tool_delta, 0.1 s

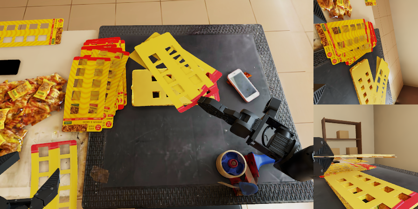R 155 616 271, -81 12 58, 8 99 -9, 1. L -277 507 69, 28 58 77, 94 1 -35, 108. Camera 749, 0 92 39, 100 0 0

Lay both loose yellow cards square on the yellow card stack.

R527501474499476495499
